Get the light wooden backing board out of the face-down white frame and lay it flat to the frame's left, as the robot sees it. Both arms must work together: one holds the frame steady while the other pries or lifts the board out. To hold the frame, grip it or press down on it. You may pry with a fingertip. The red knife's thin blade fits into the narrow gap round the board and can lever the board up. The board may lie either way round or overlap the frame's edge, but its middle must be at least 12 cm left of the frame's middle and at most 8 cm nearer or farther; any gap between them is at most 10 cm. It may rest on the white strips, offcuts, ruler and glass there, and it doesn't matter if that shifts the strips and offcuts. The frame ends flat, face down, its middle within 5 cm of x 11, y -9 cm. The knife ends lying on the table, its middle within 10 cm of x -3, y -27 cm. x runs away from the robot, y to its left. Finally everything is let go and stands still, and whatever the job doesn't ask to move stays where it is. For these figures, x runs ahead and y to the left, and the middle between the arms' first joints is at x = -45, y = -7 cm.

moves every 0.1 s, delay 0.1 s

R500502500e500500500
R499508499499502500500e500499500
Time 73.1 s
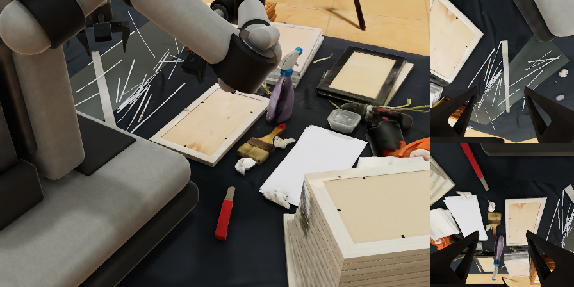C536 R500643511503600501416502555089e510584428 L425644561500600502402500479090e337582534

R499516497498505500500e500497500
R501523496497507500500e500495500
R504529494497509499500e501493500
R509534492498511496500e501491499
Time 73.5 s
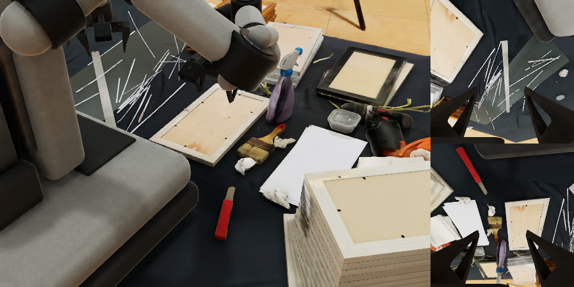C536 R499648511501600498420502560089e510583429 L425644561500600502402500479090e337582534

R512538489500511494500e500489498
R517541485501511493500e500488498
R523542482502510491500e500487498
R528541479504507488500e499486497
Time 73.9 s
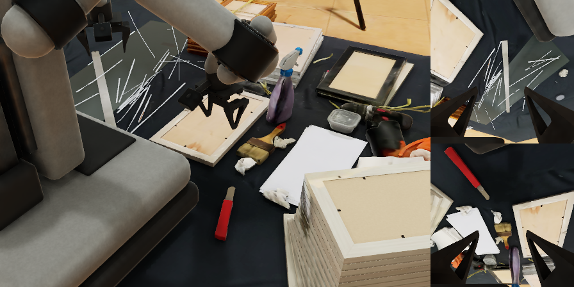C536 R503666505509600496433509573089e510579428 L425644561500600502402500479090e337582534

R530537477507503486500e499485496
R532531474509500485500e498484494
R533524473511496485500e498484494
R530517473512491486500e497484493
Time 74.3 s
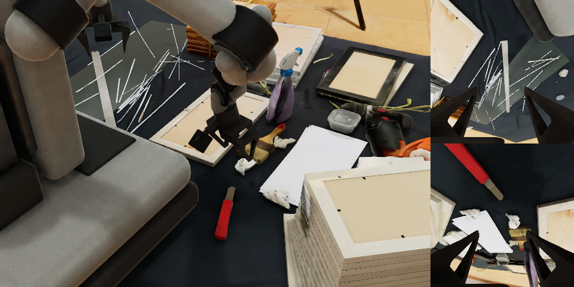C536 R514682495527596506438513577089e509573427 L425644561500600502402500479090e337582534

R523510473512486487500e497484493
R514504474512482489500e497484492
R504499474512479493500e496484492
R496495474511477496500e496485491
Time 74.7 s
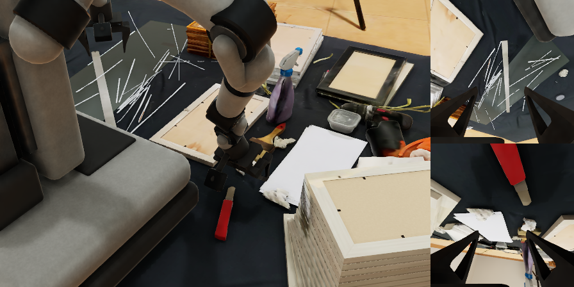C536 R521687484539588529425512565089e508568424 L425644561500600502402500479090e337582534

R488492472510476497500e496486491
R480491473508476500500e496487492
R475491472506478503500e496488493
R476489476505481503500e497490494
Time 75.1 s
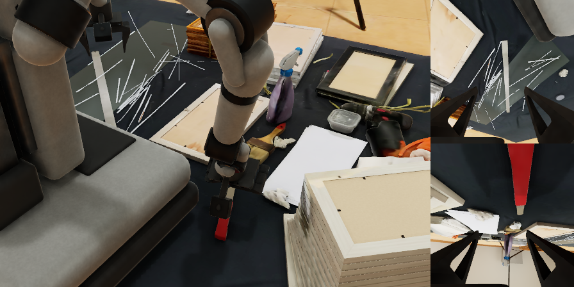C536 R514685472527582551408506538089e506562421 L425644561500600502402500479090e337582534

R478490478504484503500e497492495
R481493482503487503500e498495496
R489496489502492502500e499497497
R495498495500496501500e499498498
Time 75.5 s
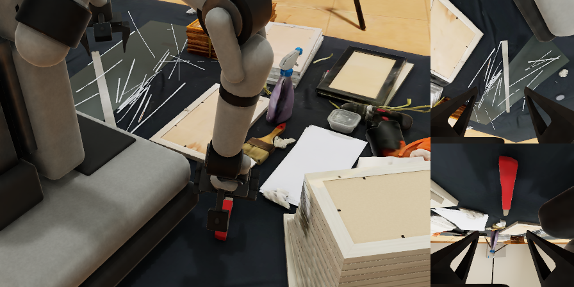C536 R506681465513580559402501520089e505560419 L425644561500600502402500479090e337582534

R497499498
R497500499
R496501498
R496501497
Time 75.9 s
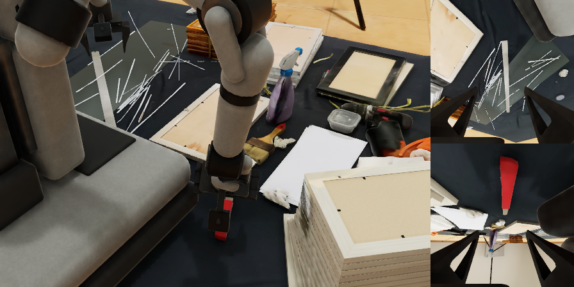C536 R506681465512579560402501518089e505559419 L425644561500600502402500479090e337582534

R496501497
R496501498
R496501498
R496501498
R496501497
R496501497
R497501498
R497501498
R497500498
R497501498
R498501498
R498501498
R497501498
R497500498
R498500498
R499501498
R498501498
R498500499
R498500499
R498501498
hold
R498502499500500501460 L500500499496494498500
R498504498500500501460 L500499498492489495500
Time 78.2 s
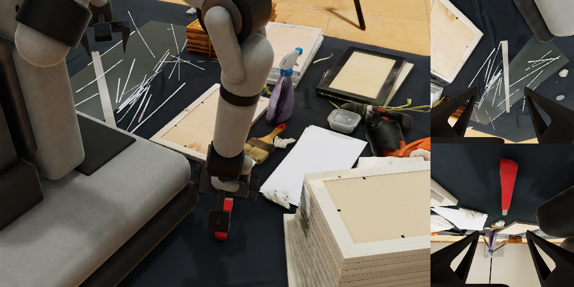C536 R506681464512579560402501517089e505559419 L425644561500600502402500479090e337582534

R496507498500499501473 L499499500490484493500e494479501
R497509497500499500493 L497500500489481493500e493475501
R496509500 L494499502488479494500
R495510501 L496497503488478493500
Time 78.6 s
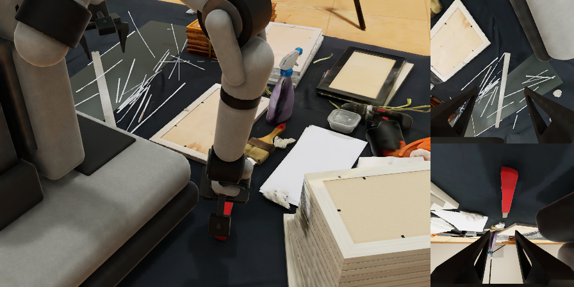C536 R506683463511580559401501517046e505561420 L426644557511598485410504457090e335576534

R496511500 L495498503486475494500
R496512499500499501500 L494502499483474494500
R496512499 L494502500482472494500e495480498
R496511499500499501500 L493501501482471495500e496478498
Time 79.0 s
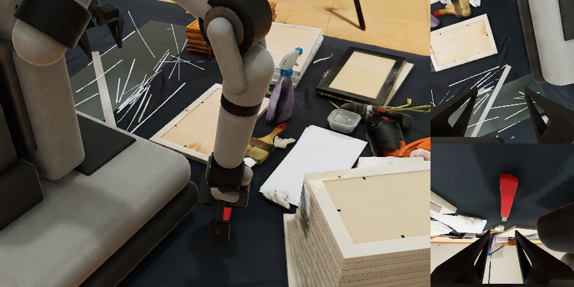C536 R506687462511580559401501516046e506565421 L426642557529591471430499428090e333570533

R494511499 L491501500480470497500
R495511499501499501500 L492501500479470497500
R495510500 L492503501477469498500
R495509500500498501500 L492505499476469499500
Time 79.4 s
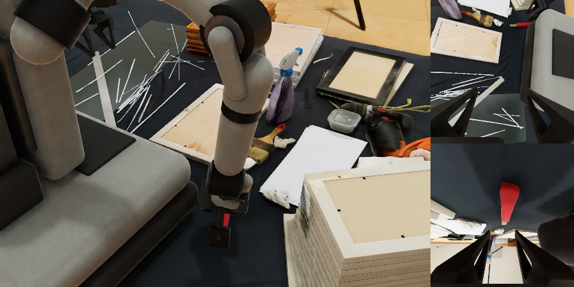C536 R506691462511580559401501516046e506568422 L424641556550578462465478409090e331564532

R495508500 L493507501474469498500
R496507500 L495506504474469497500
R495504500 L498507512474470496500
R495502501 L502508514474471494500
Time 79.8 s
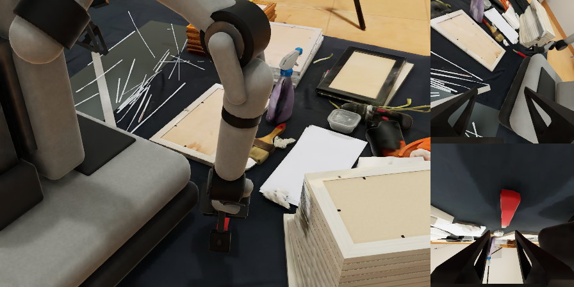C536 R506693461510580559401501515046e506571423 L424642558571559462502445416090e330563532

R496501502 L508513521475471493500
R496501502 L514518520475472492500
R496501501 L522526519476474493500
R496501501 L528531516477477494500
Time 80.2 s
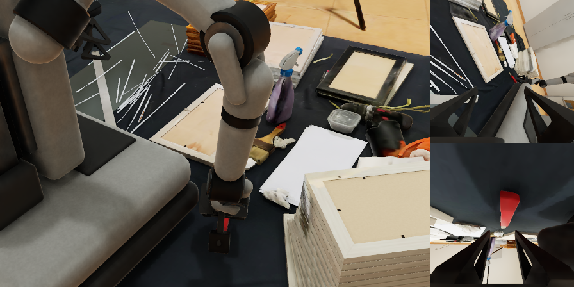C536 R505693461510580559401501514046e506571423 L427646567589540478523419446090e332573532

R497501501 L538536507479482496500
R498501501 L545539500480485499500
R498501501 L551538489482490501500
R497500500 L553536481485493503500
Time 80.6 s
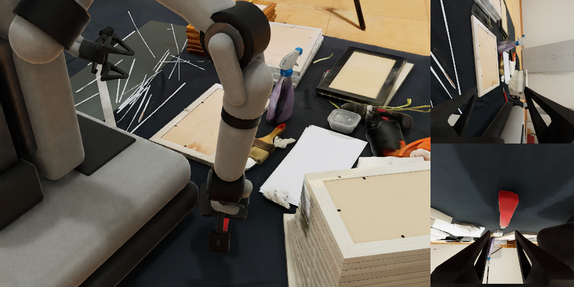C536 R505693462509580559401501514046e506571423 L441661571594534492531408477090e341593531

R497500500 L551532476489497506500
R498500500 L550527474492499507500
L544524473495501508500
R498500500 L540522471496503508500
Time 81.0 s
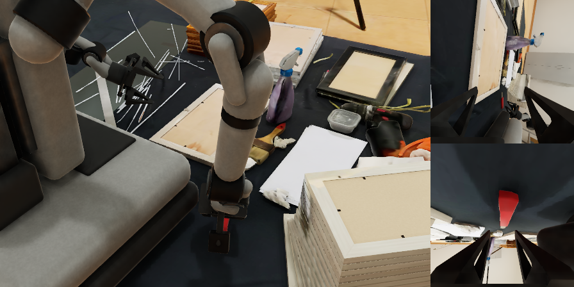C536 R505693462509580559401501514046e506571423 L460675561590542491541409493090e355607529

R498500500 L533521472499504509500
R498500500 L529519474501504509500
L523516477502504508500
L519515479502504508500
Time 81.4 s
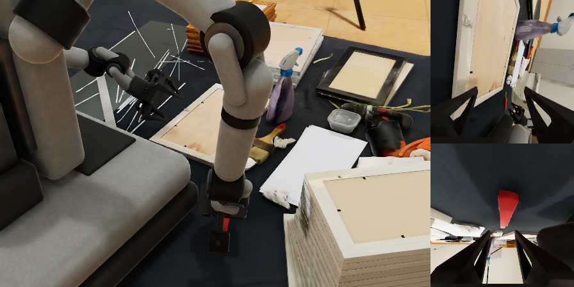C536 R505693462509580560401501514046e506571423 L472684550584552485551415492090e366613528

L510508489502502505500e512498503
L505502497e505496504
L500499504
L497501506
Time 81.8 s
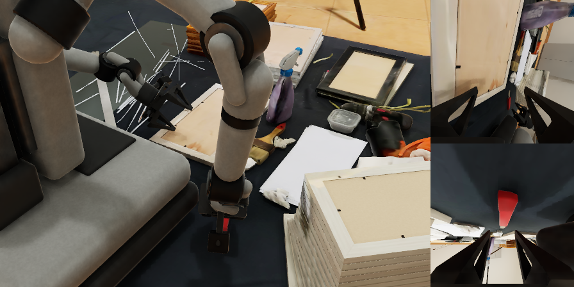C536 R505693462509580560401501514046e506571423 L476687544580557483556418489090e371613528

L498501504
L499501504
L499501504
L499501504
L500500504
L500500504
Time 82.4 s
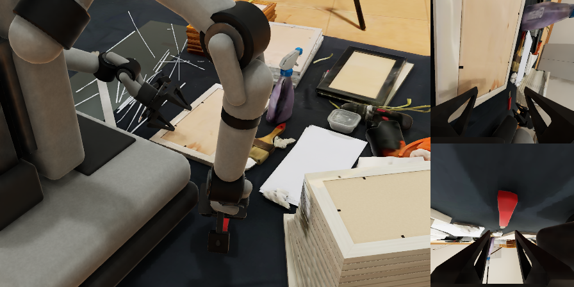C536 R505693462509580560401501514046e506571423 L475687544580557483556418489090e371613528

L500499503
L500500503
L500499502
L500499502
L500499502
L500500502
L500500502
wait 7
L500502499
L500504498
L499506496
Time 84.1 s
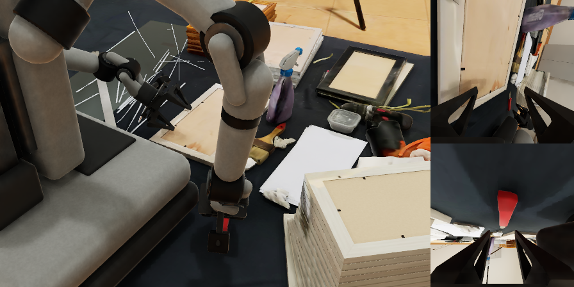C536 R505693462509580560401501514046e506571423 L475687545580558484556418489090e371613528

L499507495500499500500
L500506495
L500507494e503497502
L501506495e504495504
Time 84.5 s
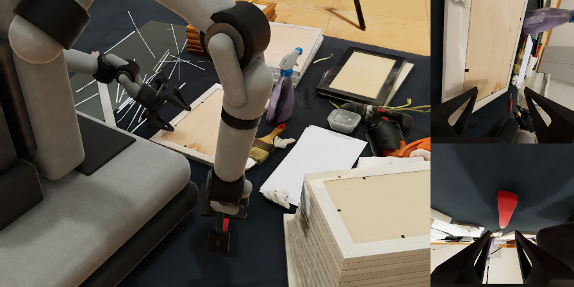C536 R505693462509580560401501514046e506571423 L475689546581558486557418489090e371613528

L501504496
L503501499
L503501498
L502503498
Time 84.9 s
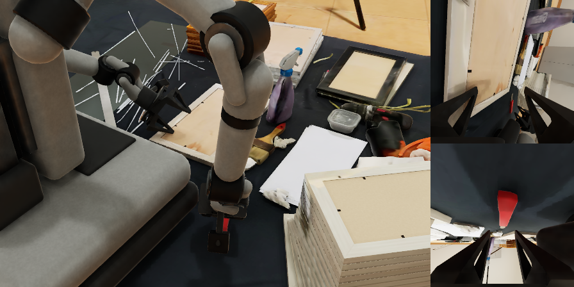C536 R505693462509580560401501514046e506571423 L475690546580558486557418489090e372613529

L501503498
L502503497
L500500500500500500500
L500500500
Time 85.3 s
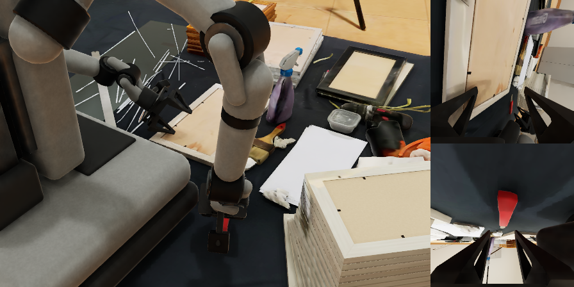C536 R505693462509580560401501514046e506571423 L476691546581557486556418490089e373613529

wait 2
L499502497
L497505496
L496507496
L495509496
L491509499
L487509501
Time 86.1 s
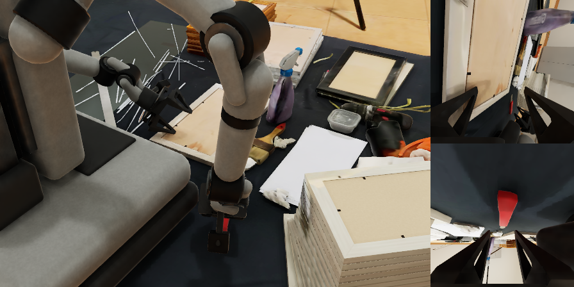C536 R505693462509580560401501514046e506571423 L476691546582556486555417489089e373613529

L484508503
L481508505
L481508505
L481508505
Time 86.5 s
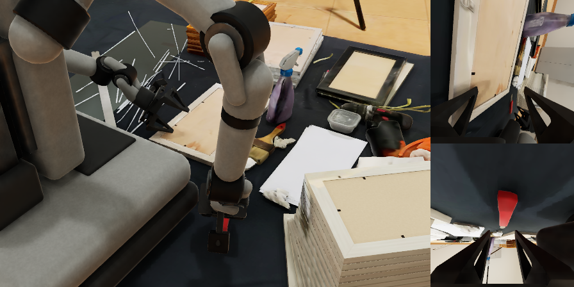C536 R505693462509580560401501514046e506571423 L473691548583555486554416490089e372612529

L480508505
L480508506
L483507505
L486506504
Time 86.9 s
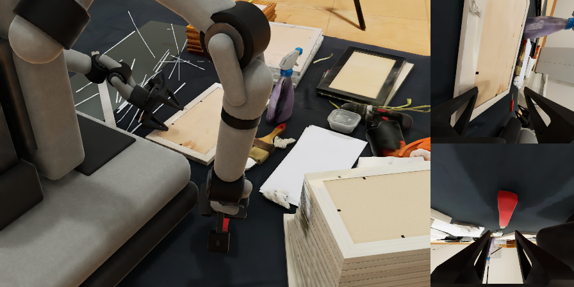C536 R505693462509580560401501514046e506571423 L470691550583555486554416490088e369611530

L491504504
L494502504
L497502503
L497502502
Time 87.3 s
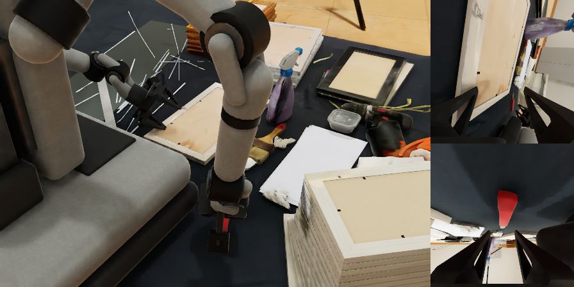C536 R505693462509580560401501514046e506571423 L468691551582555486554417490088e369610530

L499502503
L500501503
L499497503
L499492502
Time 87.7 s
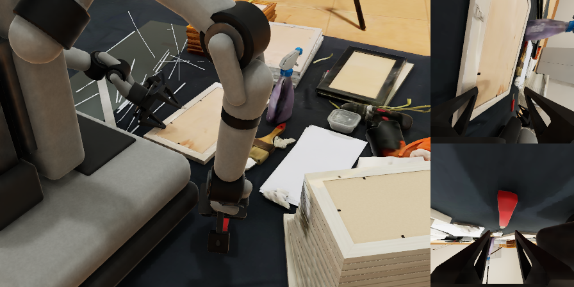C536 R505693462509580560401501514046e506571423 L468691553581556486555417490088e369610531

L500489500
L500488501
L499494499
L499499498
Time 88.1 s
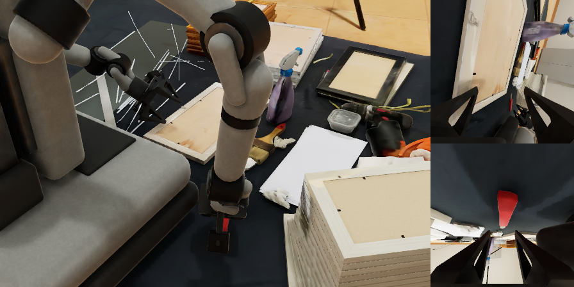C536 R505693462509580560401501514046e506571423 L469687554581556487556417490089e368609532

L499501497
L499501497
L499501497
L499501496
L499501497
L499500498
L500501498
L500501498
L500500497
L500500497
L500500498
L500501498
L500501498
L500501497
L500500497
L500501497
L500500498
L500500498
L500501498
L500501497
L500501497
L500501498
L500501498
R499503501501500500500 L500501498
R499506501503500499500 L500500497
R499508501503500499500 L500500497
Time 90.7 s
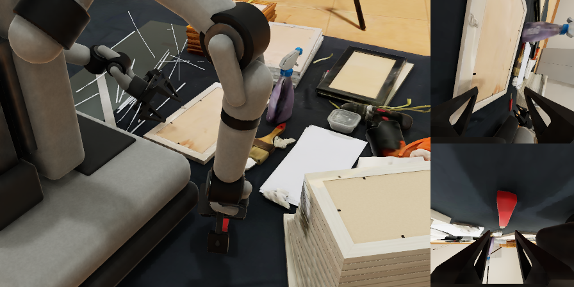C536 R504694462509579561401500514046e506572423 L468686554581557487556418490089e368608532

R499508500502500500500
R500506501502500500500
R500506501
R499507501
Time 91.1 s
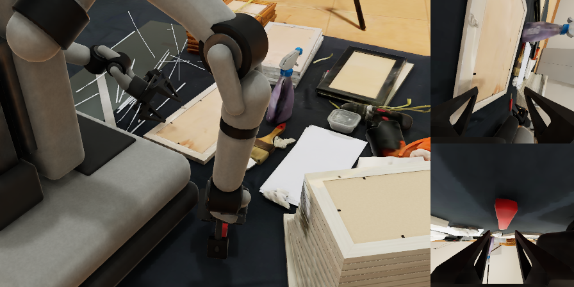C536 R504696462509577563401500514046e505576424 L468686554581557487556418490089e368608532

R500506501
R501506502
R501507501
R500506501
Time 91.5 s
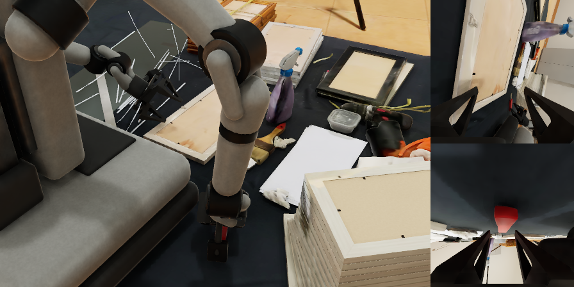C536 R504699462509577563401501514046e505579425 L469686554581557487556418490089e368608532

R499505501e499507507
R500505501e499507508
R500505501
R504503504
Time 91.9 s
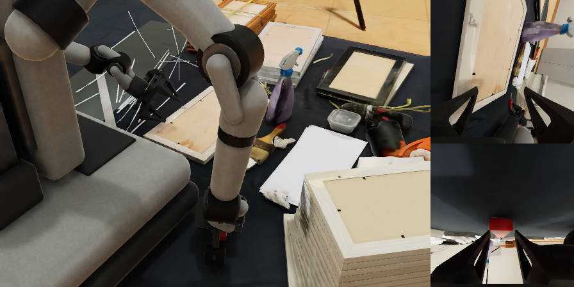C536 R503702461508577563401500513046e504581426 L469686554581557487556418490089e368608532

R504502503
R502502501
R500502500
R501502501
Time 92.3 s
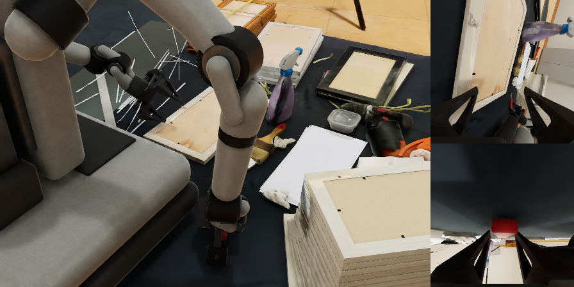C536 R504702462509577563401500513046e504582427 L469686554581557487556418490089e368608532

R502502502
R502502501
R502502501
R501502500
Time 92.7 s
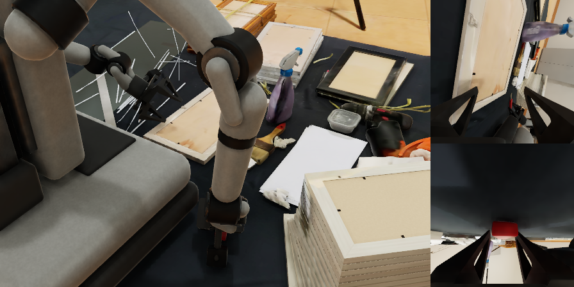C536 R504703462509577563401500513046e504583427 L469686554581557487556418490089e368608532

R501502501
R501503501
R500500500
hold
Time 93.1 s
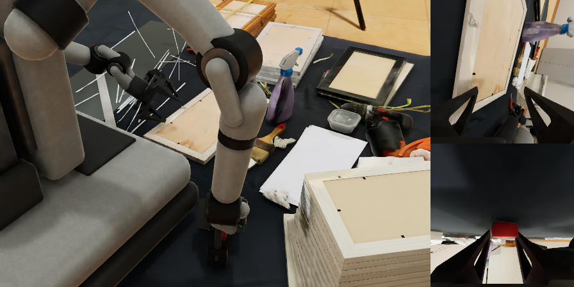C536 R504703462509576564401500513046e504583427 L469686554581557487556418490089e368608532

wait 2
R502500500500500500460 L494501497500503500500
R502500500500500500460 L488502495500506500500
R501500500500500500468 L487504495500506500500
R500500500500500500476 L489505496500504500500
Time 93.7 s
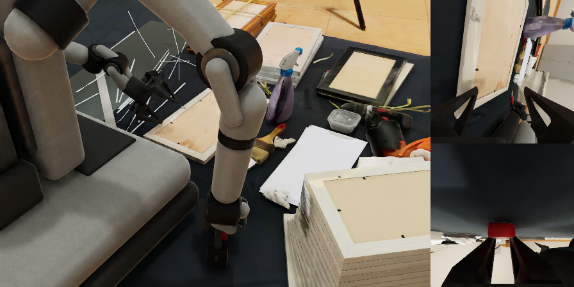C536 R504703462509576564401500513024e504583427 L466687552580557483556418488089e367608532

R500500500500500500476 L492507497
R500500500500500500476 L493509497
L495509497
L495508496
